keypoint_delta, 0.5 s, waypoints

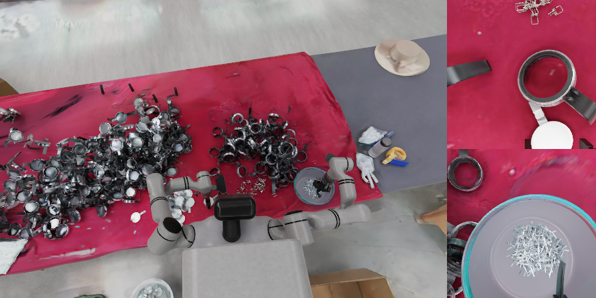R 493 1294 448, 0 100 0, 86 0 -52, 3. L -99 1392 418, 0 100 0, 17 0 -98, 64. Camera 1421, -1 88 47, 100 1 0

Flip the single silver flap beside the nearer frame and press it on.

R500500500504500498496500503 L500518500500500500500500500
